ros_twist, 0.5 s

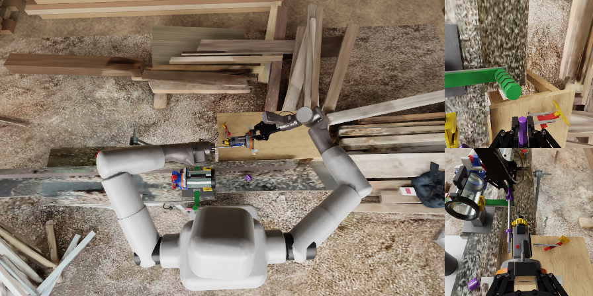R 477 -156 283, -4 80 -60, 100 4 -1, 26. L 437 87 214, 36 3 -93, 93 4 36, 11. Camera 55 -8 1349, 32 0 -95, -3 -100 -1

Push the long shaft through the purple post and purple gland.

right_twist: {linear: {x: 0.001, y: 0.000, z: 0.000}, angular: {x: 0.00, y: 0.00, z: 0.00}}
right_gripper: {position: 0.000}
left_twist: {linear: {x: 0.001, y: -0.029, z: -0.001}, angular: {x: -0.01, y: 0.00, z: 0.00}}
left_gripper: {position: 0.000}
